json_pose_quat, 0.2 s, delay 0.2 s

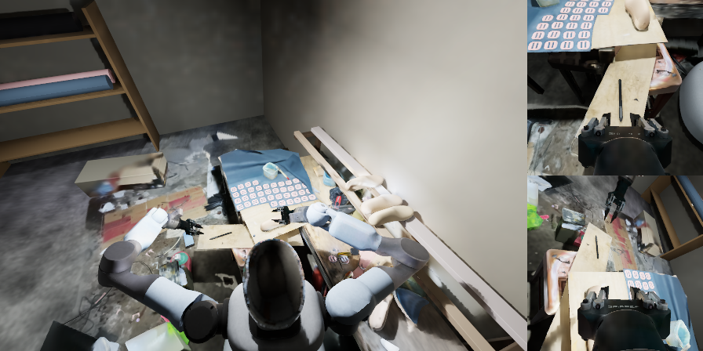R 483 -36 219, 43 63 -65, 79 8 60, 41. L 511 383 54, 15 -55 -82, -96 -26 0, 38. Camera -120 16 1200, 68 -2 -74, -5 -100 -3
{"right": {"position": [0.483, -0.036, 0.219], "rotation": [0.011, -0.534, -0.736, -0.417], "gripper": 0.041}, "left": {"position": [0.511, 0.383, 0.054], "rotation": [0.179, 0.759, -0.580, 0.237], "gripper": 0.038}}

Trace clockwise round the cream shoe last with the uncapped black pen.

{"right": {"rotation": [0.012, -0.534, -0.736, -0.416]}, "left": {"position": [0.510, 0.384, 0.061], "rotation": [0.179, 0.758, -0.581, 0.237]}}
